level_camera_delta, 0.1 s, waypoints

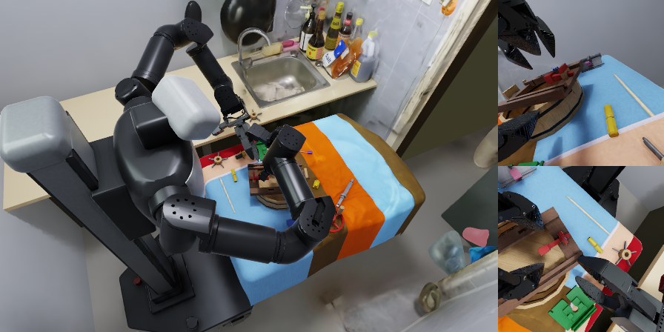R 61 998 667, -24 96 16, 49 -3 87, 58. L 27 1025 737, 37 46 -81, 22 80 56, 92. Camera 1146, 0 82 57, 100 0 0

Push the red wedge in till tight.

R493498499501514501516 L500500500500500500499
